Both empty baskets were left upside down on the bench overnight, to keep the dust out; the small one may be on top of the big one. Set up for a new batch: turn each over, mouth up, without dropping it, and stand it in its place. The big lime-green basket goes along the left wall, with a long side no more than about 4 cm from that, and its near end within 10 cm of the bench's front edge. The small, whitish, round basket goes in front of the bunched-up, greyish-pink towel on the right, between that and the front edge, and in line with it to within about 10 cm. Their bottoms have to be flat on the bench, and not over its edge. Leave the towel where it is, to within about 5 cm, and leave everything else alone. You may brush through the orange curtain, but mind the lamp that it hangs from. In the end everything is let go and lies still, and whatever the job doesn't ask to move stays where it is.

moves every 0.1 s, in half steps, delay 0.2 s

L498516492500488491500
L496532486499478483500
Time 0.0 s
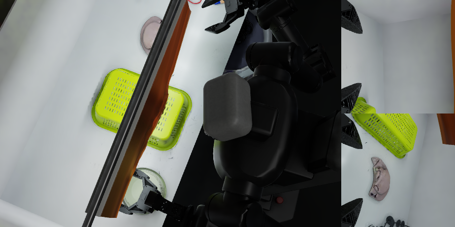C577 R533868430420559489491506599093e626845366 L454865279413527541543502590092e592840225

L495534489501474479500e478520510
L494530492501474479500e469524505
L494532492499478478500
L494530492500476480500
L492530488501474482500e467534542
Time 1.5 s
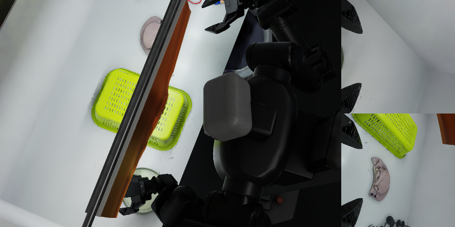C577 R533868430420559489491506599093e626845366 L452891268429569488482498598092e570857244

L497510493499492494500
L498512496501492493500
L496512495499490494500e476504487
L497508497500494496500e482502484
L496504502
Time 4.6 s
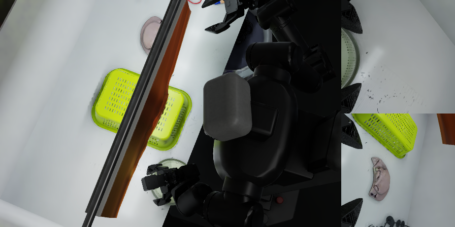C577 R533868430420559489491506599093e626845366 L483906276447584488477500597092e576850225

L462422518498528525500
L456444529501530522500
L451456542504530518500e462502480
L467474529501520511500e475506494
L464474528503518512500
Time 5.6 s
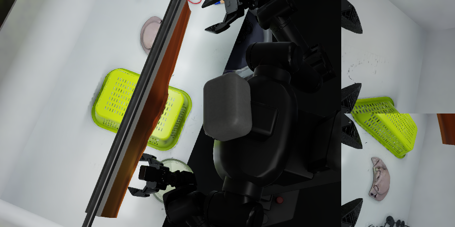C577 R533868430420559489491506599093e626845366 L466882290425564518520496598092e560847210

L464478528501520513500
L459474541504526514500
L464478528502518510500
L465478529502520510500
L463476539503526512500
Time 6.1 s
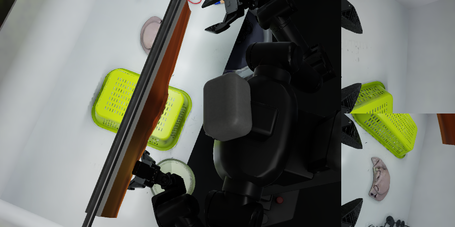C577 R533868430420559489491506599093e626845366 L456876299424555536541496591092e549845205

L464478528501520511500
L473484523502516508500
L477486522502514508500
L480488518501512506500
L483490517503510505500
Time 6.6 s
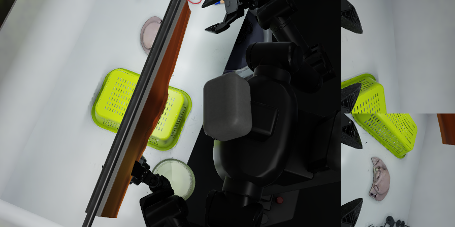C577 R533868430420559489491506599093e626845366 L449871307428547551557498582092e540843203

L486490513502508504500
L492496510499506503500
L492494510500506504500
L492496510502506504500
L492496510501506502500
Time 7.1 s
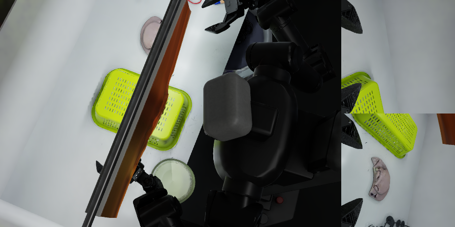C577 R533868430420559489491506599093e626845366 L445868310430544557563500578092e535842203

L493496508501506502500
L495496504
hold
hold
hold
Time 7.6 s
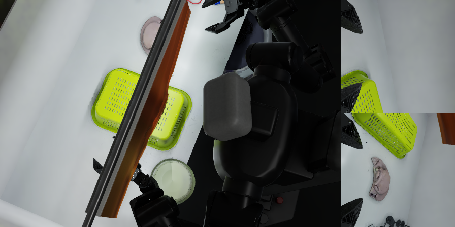C577 R533868430420559489491506599093e626845366 L443867312432542560566500575092e533841203

hold
R496500495e500500500
R484502485497494503500e499500503
R467506467494488507500e498502505
R452510449491482509500e497502508
R439508429490478511500e496502511
R429506414487474515500e494502511
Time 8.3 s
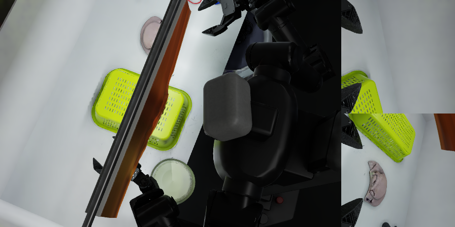C577 R529868425419556484485508599093e626845367 L443867312432542560566500575092e533841203

R424506394482470519500e494502511
R425504381479470521500e493504514
R426498365474468521500e493504514
R434492352469468523500e492502517
R444484345464470523500e492502517
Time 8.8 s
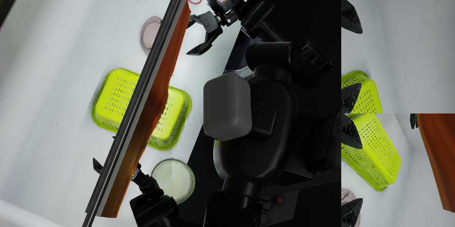C577 R510868400418538457460517590093e625846370 L443867312432542560566500575092e533841203

R456482339461472520500e493502514
R469476338457474518500e493502514
R482474343454476515500e493500514
R493472351450480510500e496500515
R502476362447484505500e496500515
